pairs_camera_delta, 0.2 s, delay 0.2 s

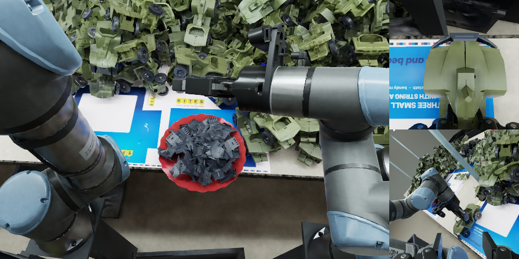R -17 -84 498, -86 -13 50, 51 -11 85, 52. L -428 -6 818, 0 68 73, -100 -5 4, 26. Camera 731, -1 -53 -85

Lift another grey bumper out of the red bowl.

R: position x=+0 y=+0 z=+0 rotation rx=-0.1 ry=+0.0 rz=+0.1 | L: position x=-1 y=-16 z=-15 grip=+8
